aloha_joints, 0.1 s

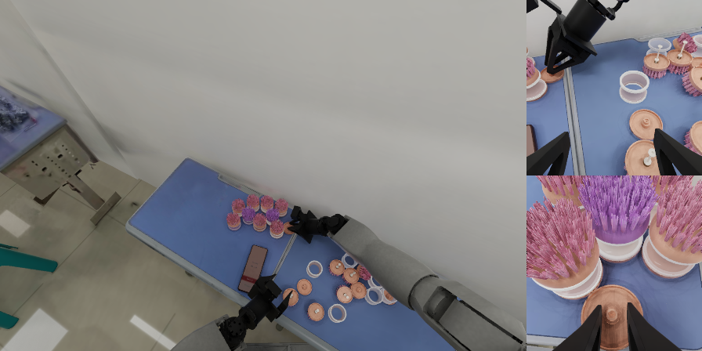R joints -23 -21 54 49 -13 3 32, 558 -54 23, 30 68 -67, 91 -41 0, 20. L joints -5 37 -58 -91 19 -8 -8, 327 0 109, 63 -66 -41, -73 -69 -1, 66. Torso joints -100. Base. Camera 161 61 972, 56 -1 -83, -1 -100 0
[-0.094, 0.639, -1.011, -1.593, 0.328, -0.141, -0.135, 0.74, -0.394, -0.370, 0.935, 0.848, -0.221, 0.049, 0.566, 0.22, -0.100, 0.000, 0.000, 0.000]

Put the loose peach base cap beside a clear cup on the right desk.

[-0.122, 0.601, -0.980, -1.597, 0.344, -0.112, -0.243, 0.75, -0.401, -0.355, 0.937, 0.824, -0.219, 0.059, 0.566, 0.21, -0.100, 0.000, 0.000, 0.000]
